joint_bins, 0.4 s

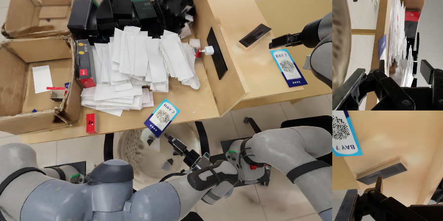R joints -2 -63 -8 -158 -5 125 -6, 349 -507 395, 48 -1 -87, -1 100 -2, 88. L joints -107 69 11 -66 40 68 -54, 115 -76 50, 77 62 -14, 10 9 99, 60. Camera -12 0 852, 33 -9 -94, -15 -99 5

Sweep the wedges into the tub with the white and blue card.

128 128 128 128 128 128 128 255 128 128 128 128 128 128 128 173
